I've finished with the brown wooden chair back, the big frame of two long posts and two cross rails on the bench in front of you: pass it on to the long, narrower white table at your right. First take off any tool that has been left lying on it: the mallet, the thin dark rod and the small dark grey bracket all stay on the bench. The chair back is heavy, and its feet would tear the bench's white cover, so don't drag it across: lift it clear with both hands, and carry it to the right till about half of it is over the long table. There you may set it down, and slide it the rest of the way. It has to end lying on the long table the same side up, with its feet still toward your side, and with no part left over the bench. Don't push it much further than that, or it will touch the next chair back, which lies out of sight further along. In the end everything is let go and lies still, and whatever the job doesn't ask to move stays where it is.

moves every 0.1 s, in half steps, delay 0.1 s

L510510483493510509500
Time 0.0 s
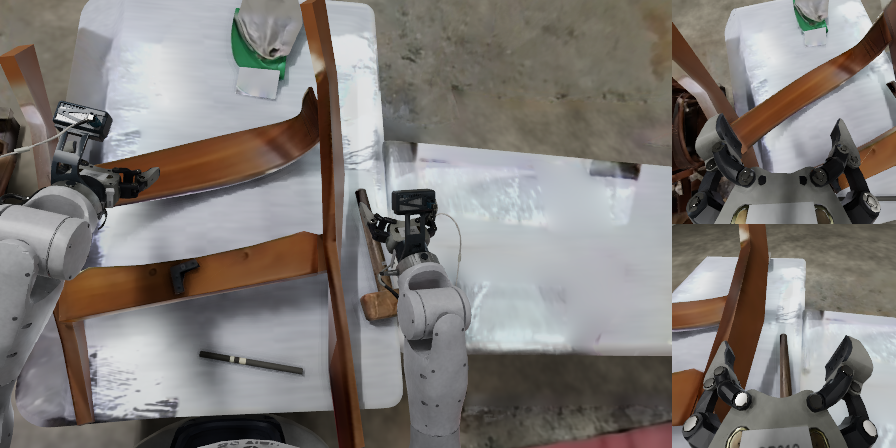C566 R565702352486529595599500514127e584724225 L445688352513557581599499485126e407698246

L520518466486520516500
L527520457482524520492
L527520457482526522492e451452510
L527520457482528522491e447442510
L519520458483526526495
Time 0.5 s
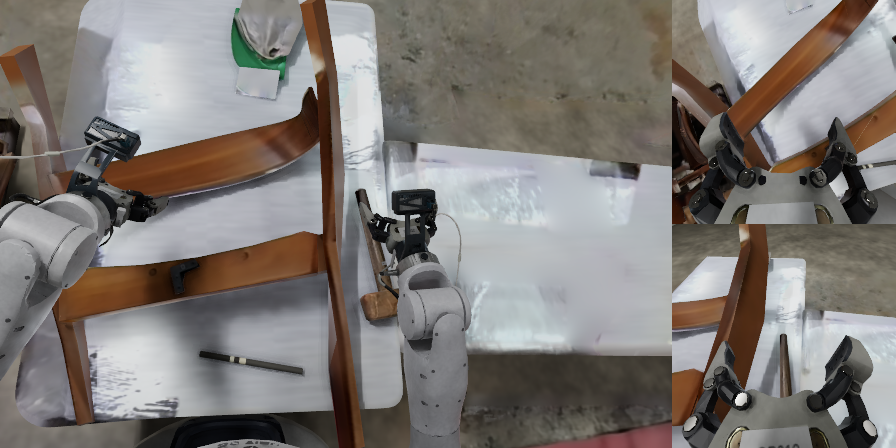C566 R565702352486529595599500514127e584724225 L450694343518570569594509466119e401693247

L527520455483526524492
L529520454482526522494e456426519
L521522455483526524493
L521522457483526524495
L525522455483526524493e481420528
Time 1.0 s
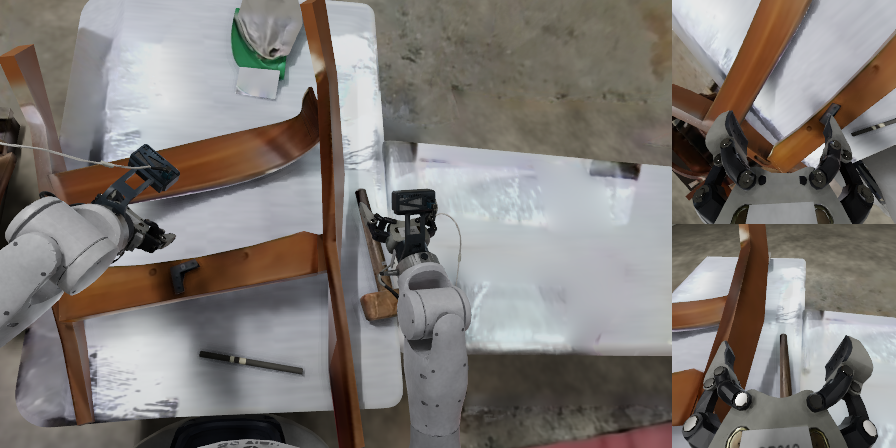C566 R565702352486529595599500514127e584724225 L457700331517584551580518442108e393677251

L521522457483526524495
L520522460483526524492
L521522457483526524494
L518520462484524522492
L517518468488520519495
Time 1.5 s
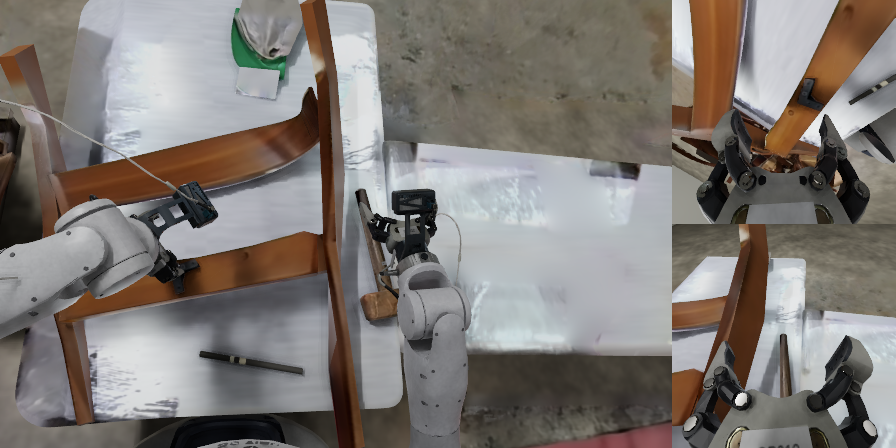C566 R565702352486529595599500514127e584724225 L464706319510594532560520422097e392661259

L513514474490516515500e517450524
L507506487493510509500e510458515
L503504494497506508495
L505506489495508509495
L508508485495508507500
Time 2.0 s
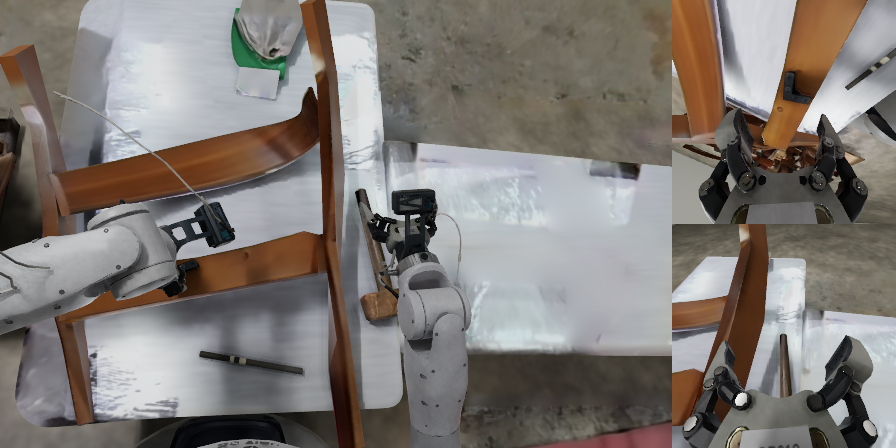C566 R565702352486529595599500514127e584724225 L467709313503597524548520415091e395651263

L507506489495506507500e509464511
L507506489495508507500e511458511
L503502494497506506500
L505504489497506506500
L503504494498504504500
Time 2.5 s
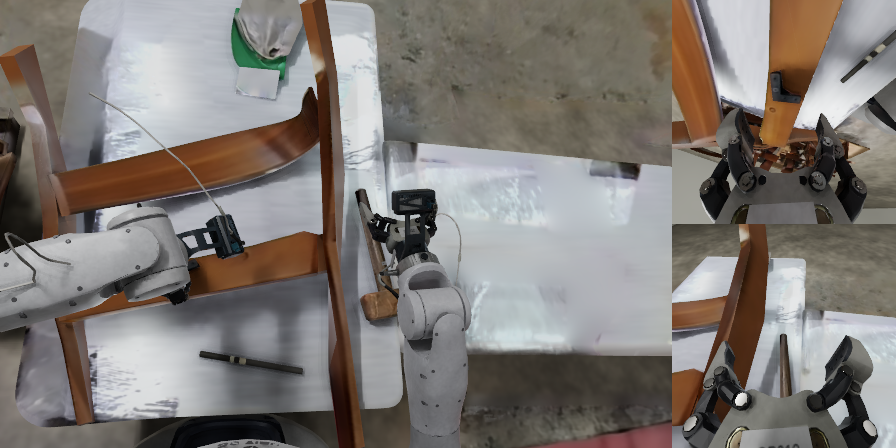C566 R565702352486529595599500514127e584724225 L468711310499598520542518411089e397646266

Le504470502
Le502470500
L494496503
hold
hold
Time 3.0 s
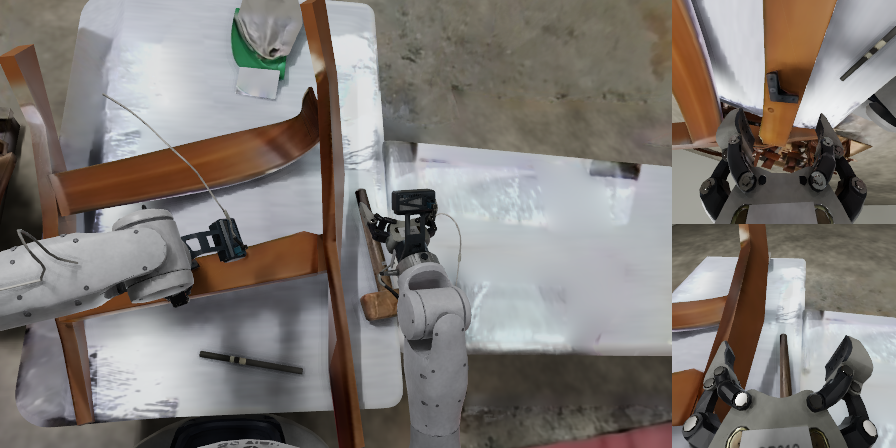C566 R565702352486529595599500514127e584724225 L469711310498598519541518410089e398642266

hold
hold
hold
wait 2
L498514502500500500491
L498530504500502500491
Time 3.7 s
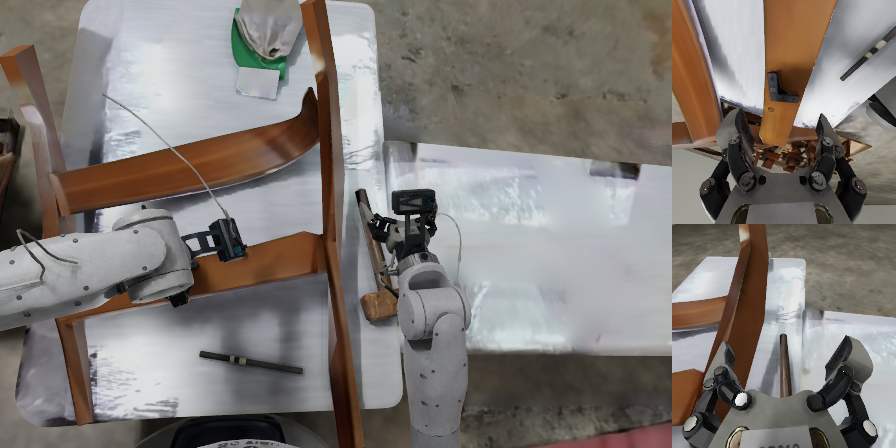C566 R565702352486529595599500514127e584724225 L469711310498598519541518410088e398642266

L496538504498502500487
L496536504498502500492e506482503
L496530504498500500490e508472503
L491524505500500502493
L494520505500500502492
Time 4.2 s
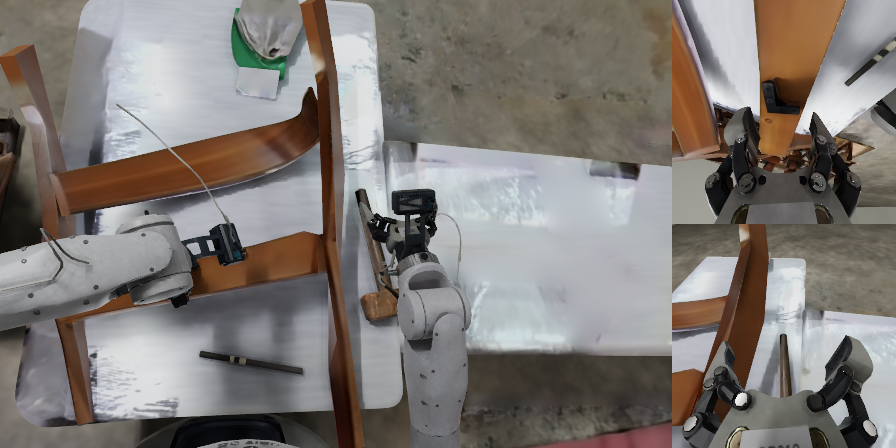C566 R565702352486529595599500514127e584724225 L468719311499598519540517410070e399641267

L496516502
L498514502e508484503
L498510502e508478503
L496504504500500502460
L498500502500500500460
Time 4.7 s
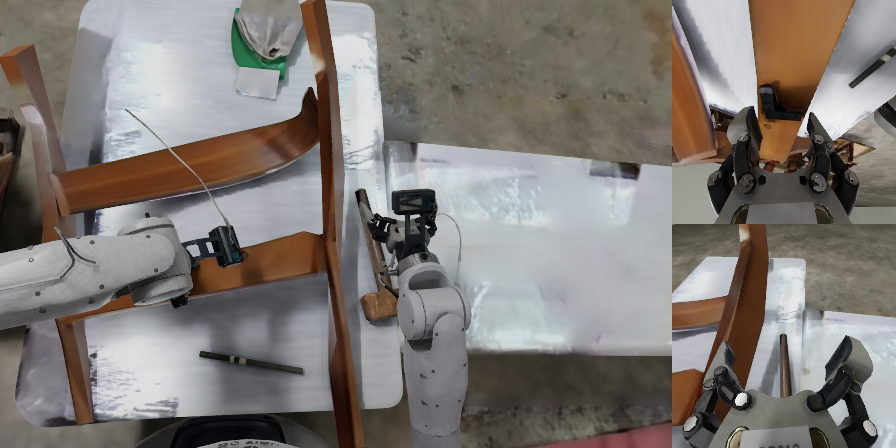C566 R565702352486529595599500514127e584724225 L468722311499598518539517410058e400639267

L500498502500500500460
L500498500500500500460
L500498500500500500460
L500500500500500500460
L500480500
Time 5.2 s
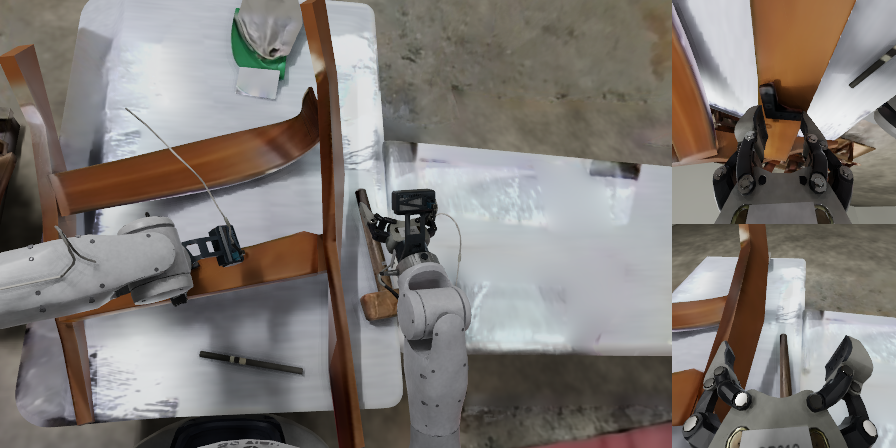C566 R565702352486529595599500514127e584724225 L468722311499598518539517410047e400638267

L500460500
L502448504
L502446502
L502466502e501468494
L502488504e504476498
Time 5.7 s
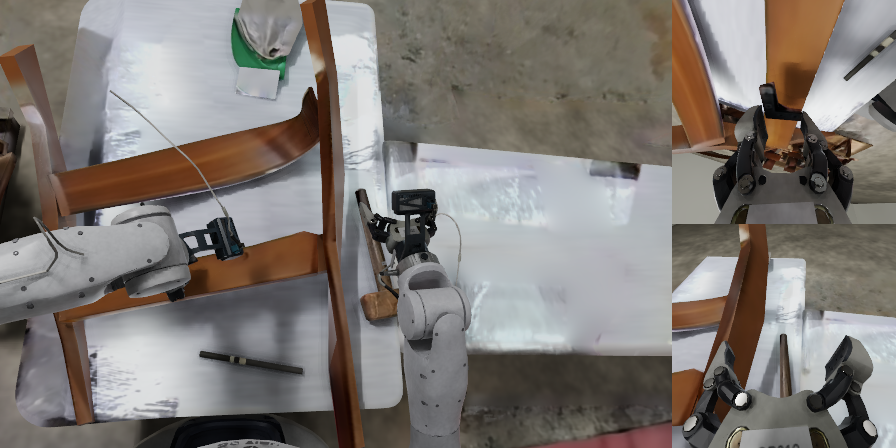C566 R565702352486529595599500514127e584724225 L468713311499598518540517410047e400635266

hold
hold
hold
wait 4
L489500475498500500490
L480500452494500499490
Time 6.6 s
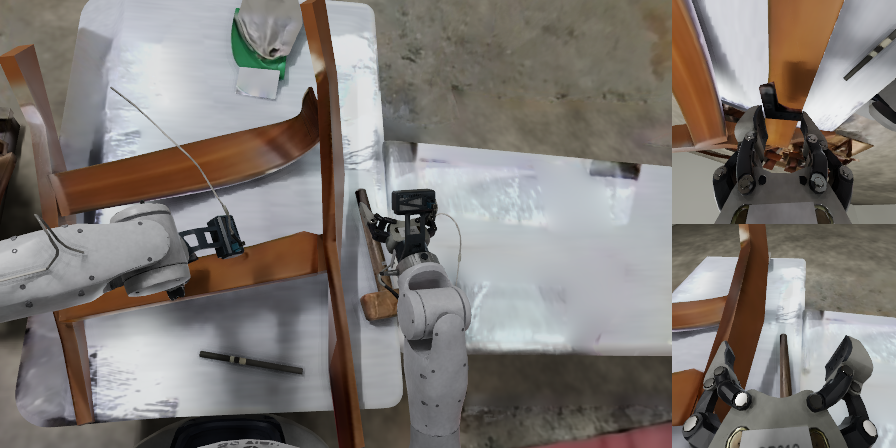C566 R565702352486529595599500514127e584724225 L467712311499598518539517410047e400632265

L475500436492500499490
L475500436492500501490e472482469
L474502434492502501490e474480469
L473502437492502501490
L473508437492500499490
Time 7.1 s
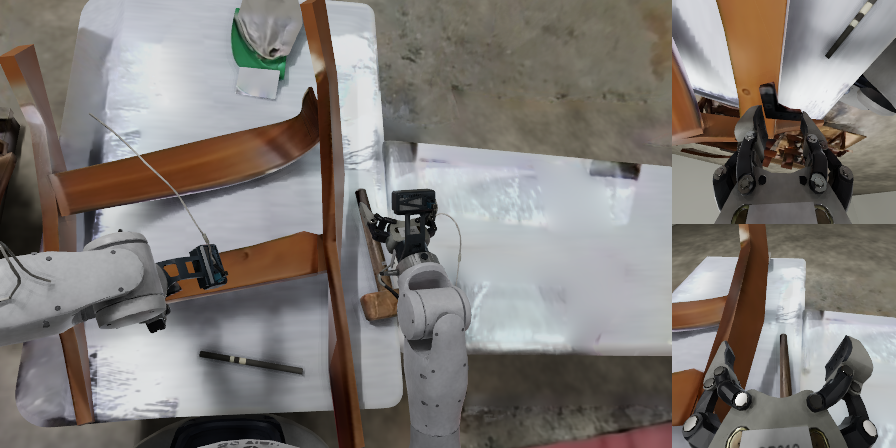C566 R565702352486529595599500514127e584724225 L462712296499599511539511408047e393630258

L475514436492500499490
L475524438492500501490
L475530440492500501490e481498474
L478542444492500499490e486500479
L478548452492500501490
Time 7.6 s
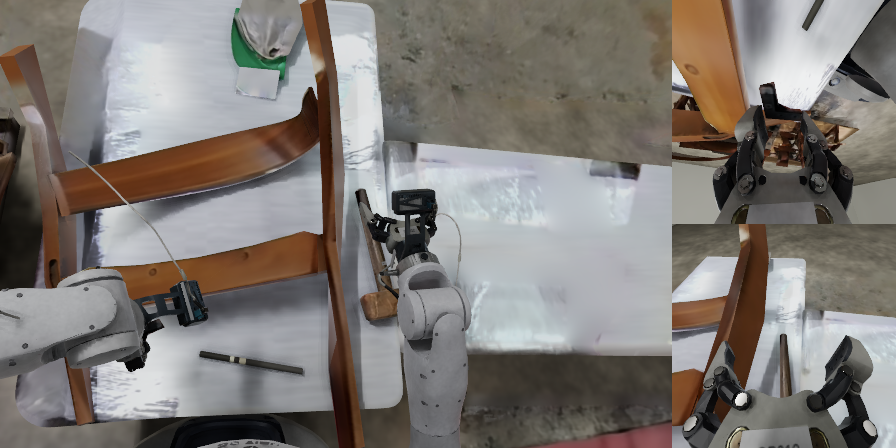C566 R565702352486529595599500514127e584724225 L456717281500600505538504408047e386631251

L484556462494498501490
L488562465494498501490
L491566471
L494568479
L494566485
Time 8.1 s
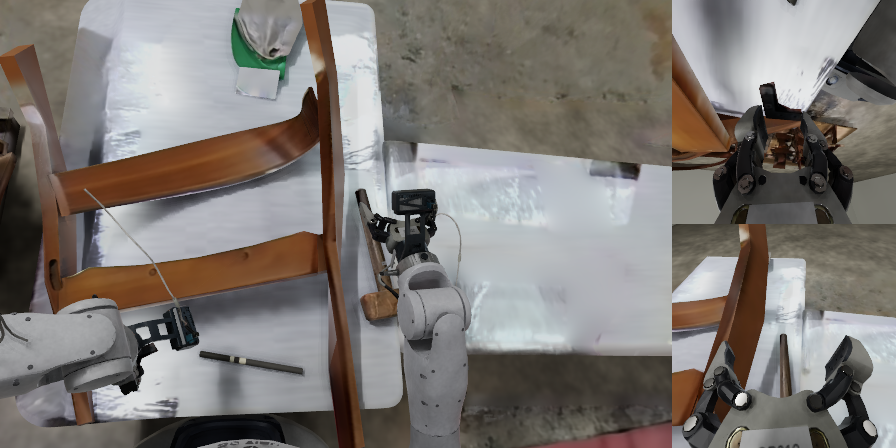C566 R565702352486529595599500514127e584724225 L453731274500600502539502408047e385635251

L495556489
L497544492
L500526496
L498522496
L498524498
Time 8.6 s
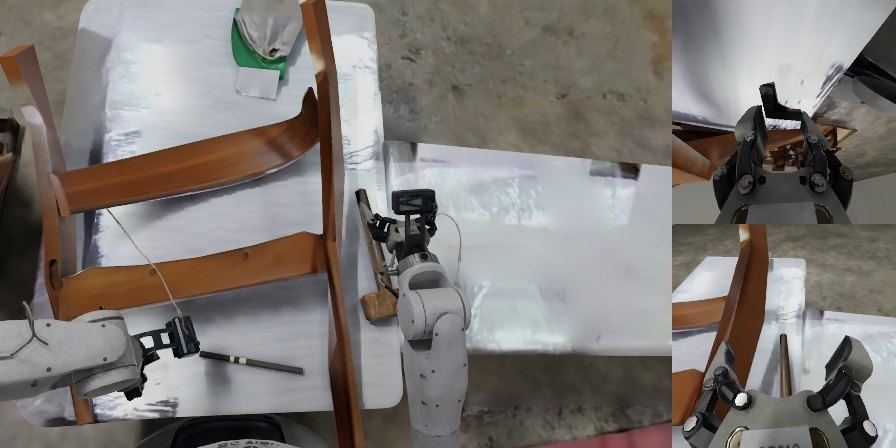C566 R565702352486529595599500514127e584724225 L452742273500600501539501408047e387639255

L498524496
L500520498
L500516498
L498516498e498516500
L498518498e498518500
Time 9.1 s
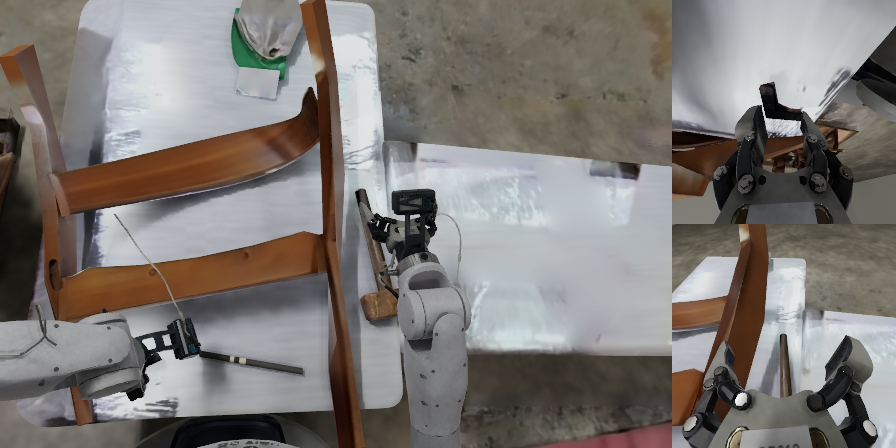C566 R565702352486529595599500514127e584724225 L452747273500600501539501408047e388641256

L500516498
L500508498
hold
hold
hold
L500500500500500500530
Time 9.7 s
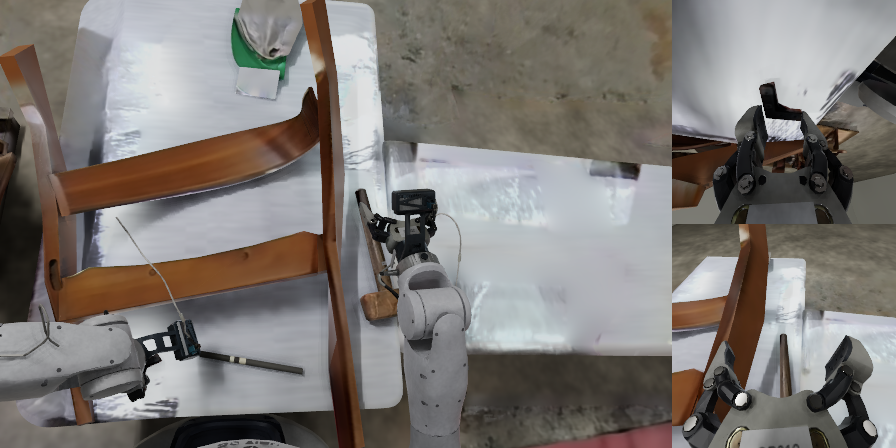C566 R565702352486529595599500514127e584724225 L452749272500600501539501408047e388643257

L500500500498500500530
L500500500500500500526
L500500500500500500508
hold
hold
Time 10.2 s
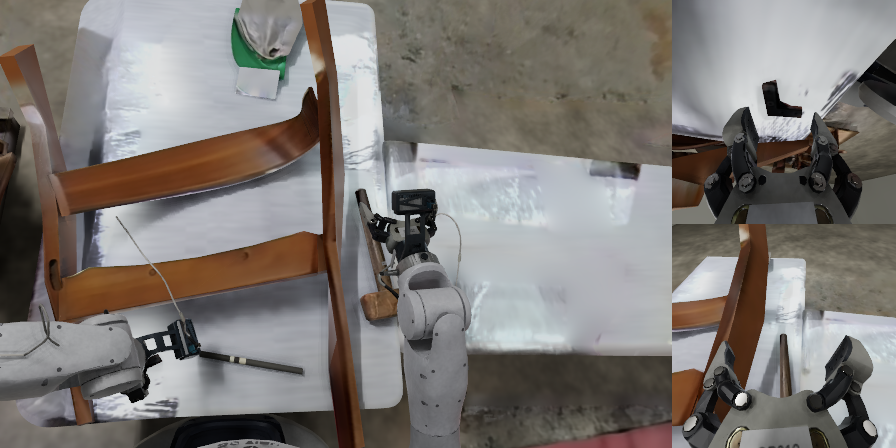C566 R565702352486529595599500514127e584724226 L452749273500600501539501408075e388643256

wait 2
R490494501489504495495 L500470498
R480486502477506493495 L500440500
R478476502487502495500 L503452508
R482476504491502495495 L501450510504498498500
R482488502483504494495 L494436505504496498500
R476480505481504494500 L497424510506494497500
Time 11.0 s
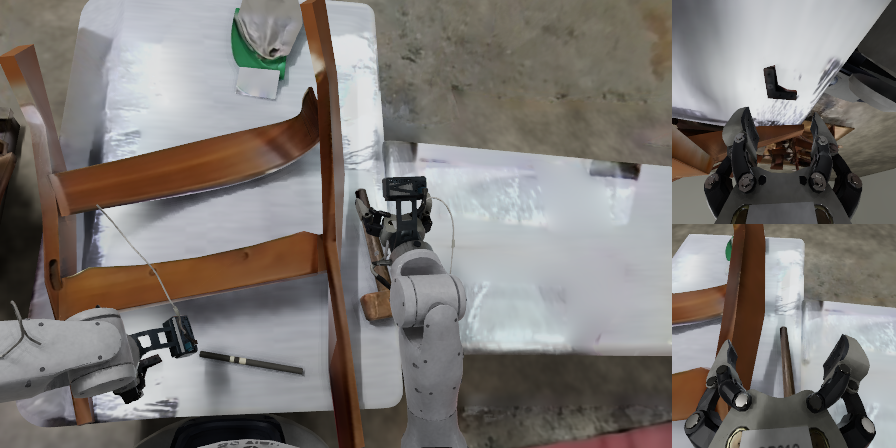C566 R562701351492544590599496510120e583721235 L451738272500600499540499409075e385639252

R484484504489502495500 L499450508504496498500
R482482504487502495495 L492452515508488497500
R480486502479506492495e503462562 L480442516509478495500
R478478504483504492500e562434565 L482444518511480495500
R478476504481506490494 L476448521513474492500
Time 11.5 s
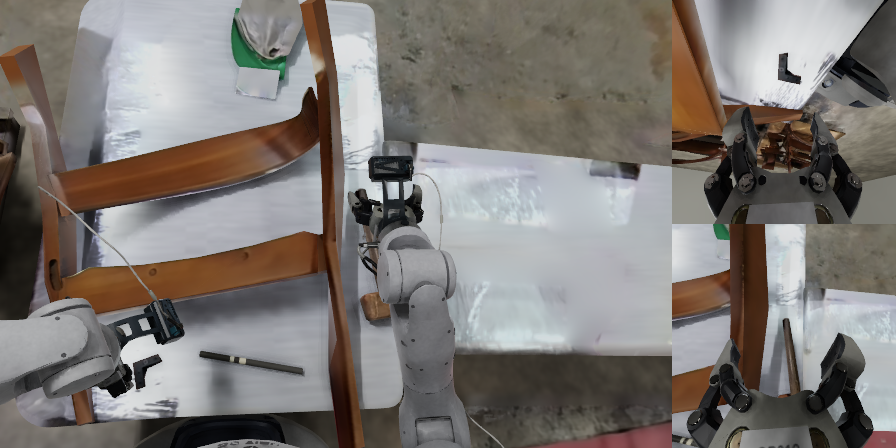C566 R557698352498558581600494507114e584711249 L449724274503600504551502414075e379636241

R484478504474508485494 L470446521515468490500
R495474507469512477491e602244585 L467448526515464490500
R499470508467514478494e534262571 L469450526515464490500
R501466510467516478492e488288558 L469456530515464490500
R500458514471516479494e457318543 L469460532517464492500
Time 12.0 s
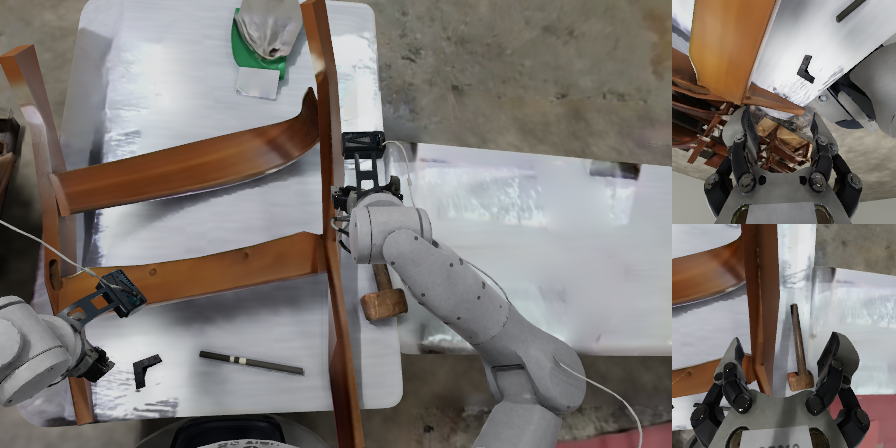C566 R548695350506577563599488506104e605669267 L441712279507598517574506433075e373639224

R492456515476512481492 L468466534515464492500
R485464512474510483494 L468470536515466490500
R481470508472510485492 L468476542515464490500
R483468510474510485494 L469480546515464490500
R485468510474512485492 L469486550515464492500
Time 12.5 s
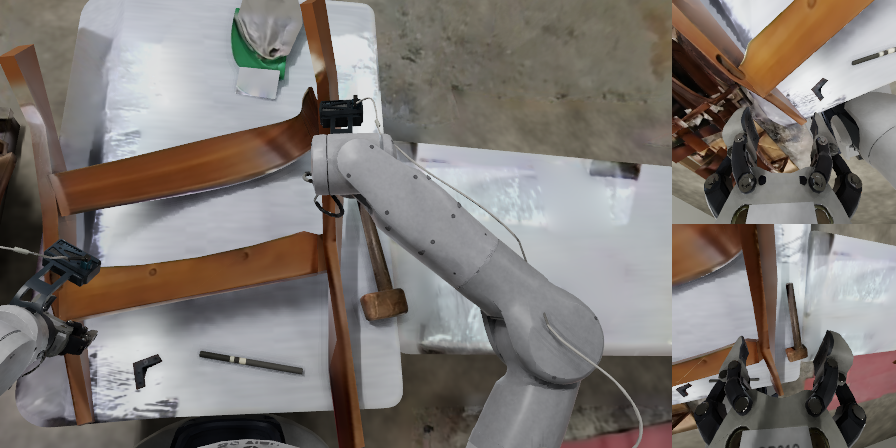C566 R542688351521590538597476503092e587636275 L433705288507595532592506461075e372643215

R483470510474512483494 L470492552515464492500
R484494516492508483493 L470498552513464490505
R488516521512504483500 L470504552513464490505
R485548508521498490500e494492497 L468508556513464492500
R482560500527492493500e515490494 L470510556511466491500
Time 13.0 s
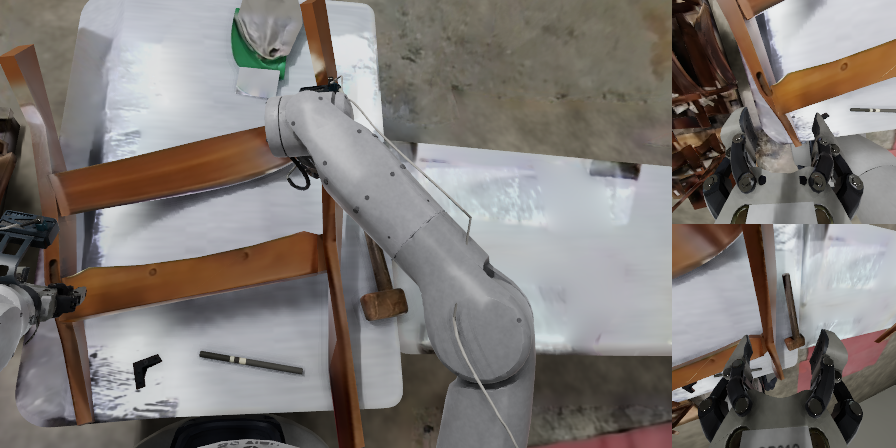C566 R536688354533590529594466500083e565625275 L426703302502589546600501493079e372643215

R496554498527492491500 L467516550509472493500
R496548496521494494500 L468520540508478497500
R489542495518494496500 L473522529504484498500
R491526495510496499500 L486514516502492498500
R502514500508498495500 L485512512
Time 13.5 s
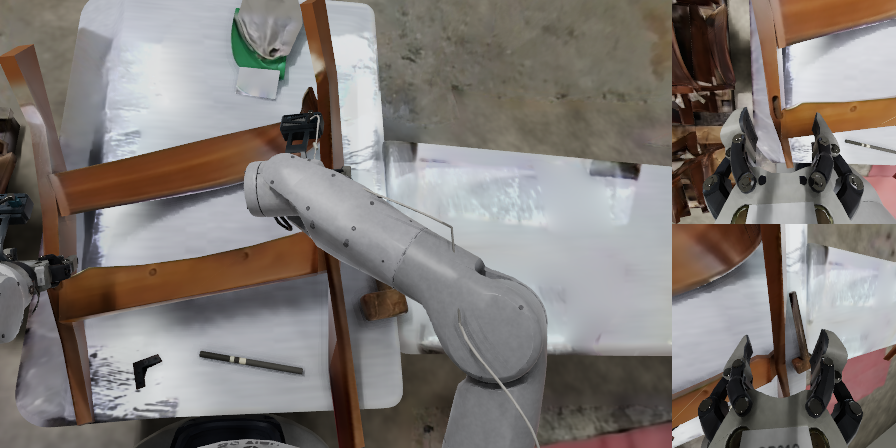C566 R533700354534580549593462497083e567624274 L419707312497585553599496513080e372642219

R500514504510498497500 L487514512500496500500
R500516502512496497500 L485516512
R502512502510498497500 L489514509
R502510500508498495500 L491512509
R498510500508498497500 L491512507500498500500
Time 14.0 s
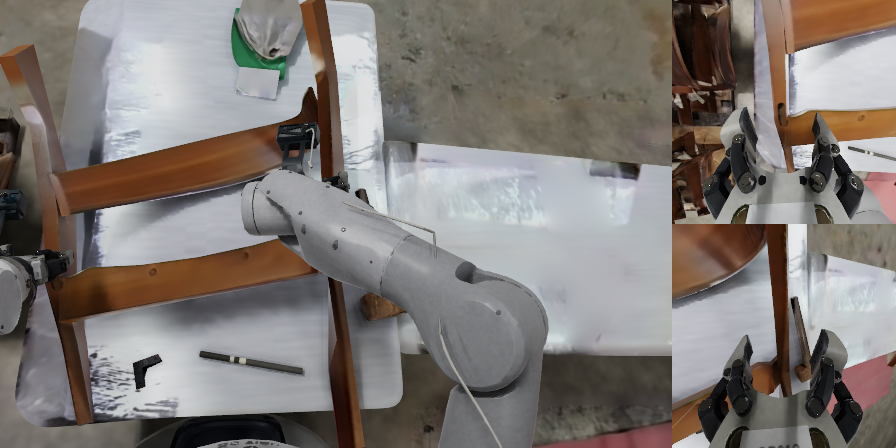C566 R532704354535576556592461495083e563620272 L416710315496585553599495515080e372641220

R498512500506498497500 L491512507
R500510502506498497500 L491512507
R500506500e483494496 L494506505
Re487494495 L496502502
R502496502
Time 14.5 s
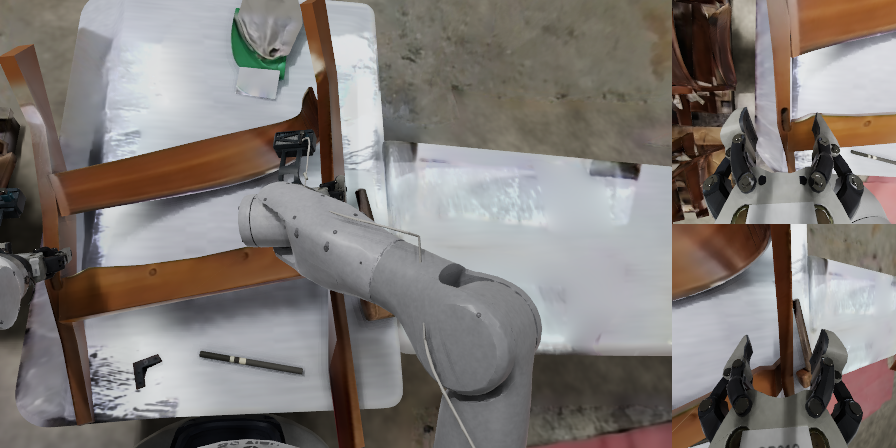C566 R532707354535573559592461495083e560619272 L415712317495585553599495516080e373641221

hold
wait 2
R507512511500500500493 L499516510
R512524521500502500493 L498532518502498498500
R519534526500502498488 L497544523500498498489
R519536528500500498491e475518507 L495548523498500500489
